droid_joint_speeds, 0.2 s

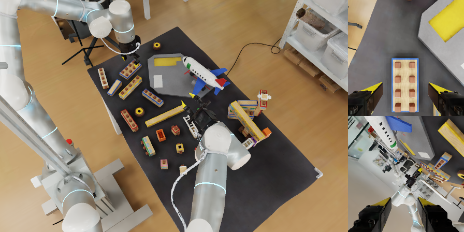R joints -20 -47 35 91 29 44 36, 623 -69 217, 0 100 0, -77 0 -64, 46. L joints -6 -25 21 99 43 33 -32, 564 391 65, 0 0 -100, 32 -95 0, 77. Camera 181 -611 1260, 28 41 -87, 83 -56 0

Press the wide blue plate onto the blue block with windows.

[0.00, 0.00, 0.00, 0.00, 0.00, 0.00, 0.00, 0.45, 0.13, -0.10, 0.05, 0.14, 0.09, 0.33, -0.07, 0.08]
